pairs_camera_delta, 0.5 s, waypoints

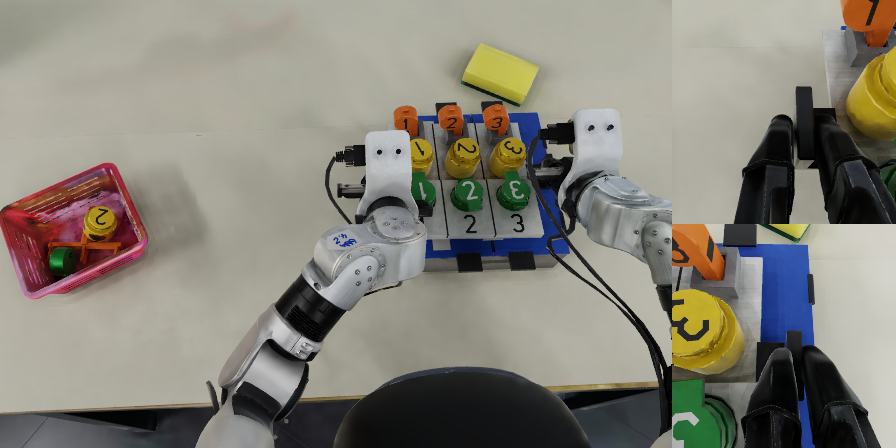R 270 -71 671, -3 -39 92, 100 -3 2, 8. L 54 -62 672, -2 -50 87, 100 -2 2, 8. Camera 682, 0 -41 -91

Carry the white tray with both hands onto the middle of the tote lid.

R: position x=+31 y=-4 z=+2 rotation rx=+1.3 ry=+0.3 rz=+2.2 grip=-8 | L: position x=+32 y=-11 z=+6 rotation rx=+1.8 ry=+0.6 rz=+1.5 grip=-8
